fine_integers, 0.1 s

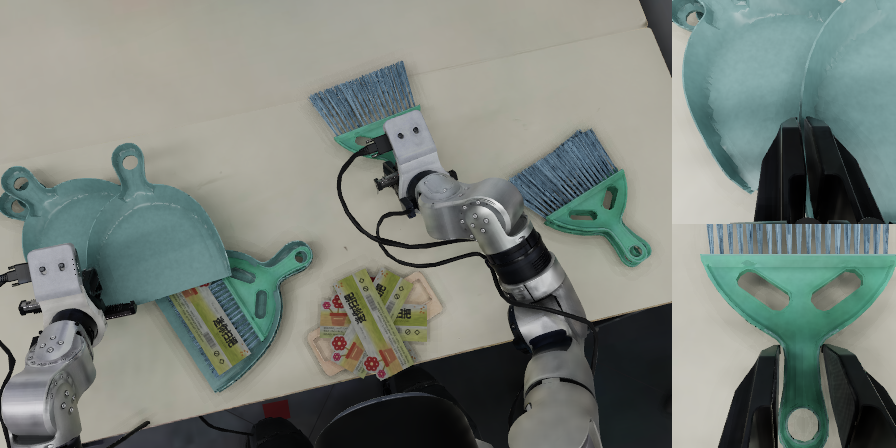R 394 -120 48, 65 11 -75, 17 -99 0, 25. L 326 290 87, 72 -4 -70, -5 -100 1, 3. Camera 88 38 937, 26 -6 -96, -23 -97 0
39403,-11956,4850,-28762,-2460,-10845,2463,32638,29034,8745,28660,-576,12109,295

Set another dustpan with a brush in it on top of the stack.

39424,-12012,4890,-28784,-2450,-10881,755,32748,27390,8366,27760,-3393,11755,0
